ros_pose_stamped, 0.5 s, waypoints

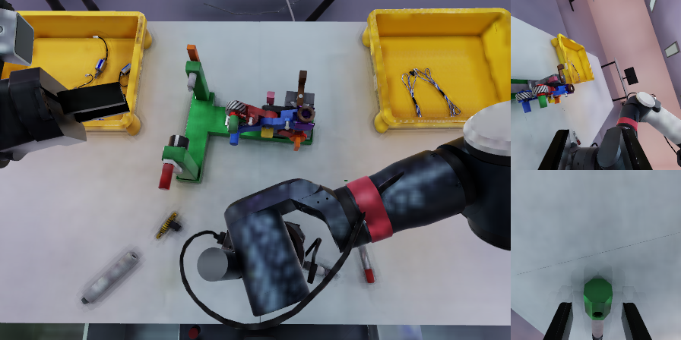R 134 -54 28, -6 -19 -98, 96 -29 0, 44. L 309 158 323, 37 -90 -22, -31 -34 89, 45. Camera 143 3 602, 29 0 -96, 1 -100 0
right_pose: {position: {x: 0.1344, y: -0.0535, z: 0.0283}, orientation: {x: 0.798, y: 0.594, z: -0.081, w: 0.061}}
right_gripper: {position: 0.0444}
left_pose: {position: {x: 0.3091, y: 0.1582, z: 0.3231}, orientation: {x: 0.780, y: -0.015, z: 0.250, w: 0.574}}
left_gripper: {position: 0.0450}

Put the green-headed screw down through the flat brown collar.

right_pose: {position: {x: 0.1347, y: -0.0552, z: 0.0185}, orientation: {x: 0.798, y: 0.593, z: -0.082, w: 0.061}}
right_gripper: {position: 0.0448}
left_pose: {position: {x: 0.3091, y: 0.1582, z: 0.3231}, orientation: {x: 0.780, y: -0.015, z: 0.250, w: 0.573}}
left_gripper: {position: 0.0454}
